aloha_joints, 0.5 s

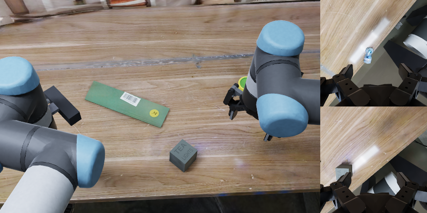R joints -189 -108 124 -106 -90 34, 363 -173 225, 0 0 -100, -68 -73 0, 85. L joints -199 -115 130 -103 -90 32, 317 283 209, -2 0 -100, -78 -63 2, 85. Camera -104 66 1009, 56 -4 -82, -7 -100 0
[-3.467, -2.015, 2.270, -1.799, -1.574, 0.566, 1.00, -3.297, -1.888, 2.159, -1.843, -1.568, 0.590, 1.00]

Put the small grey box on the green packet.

[-3.291, -1.820, 2.545, -2.290, -1.568, 0.935, 1.00, -2.973, -1.521, 2.215, -2.261, -1.568, 0.948, 1.00]
